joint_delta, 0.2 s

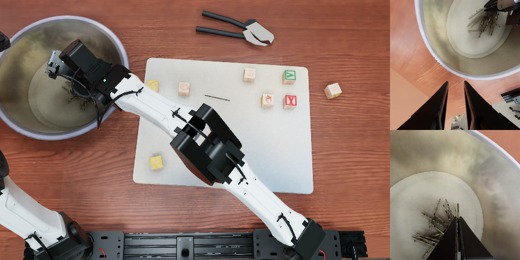R joints 53 154 133 -25 2 -23, 425 279 58, 46 53 -71, 88 -37 29, 4. L joints 29 112 111 -81 0 69, 348 442 199, 10 5 -99, -63 -77 -11, 27. Camera 16 -7 856, 31 -1 -95, -1 -100 1

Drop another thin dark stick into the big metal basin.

R503502520492505498498 L500510504497497502501
